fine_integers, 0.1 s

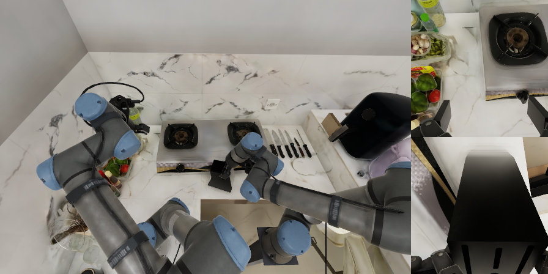R 327 -48 175, 10 29 -95, -94 33 0, 77. L 375 357 420, 47 -3 -88, -1 -100 2, 88. Camera -127 71 992, 64 -3 -77, -2 -100 2
32713,-4838,17506,-16609,23475,2622,7688,37525,35651,42047,30222,-46,7560,8753

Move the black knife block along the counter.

31896,-5328,19355,-16600,23463,2631,3606,37525,35651,42047,30222,-46,7560,8760
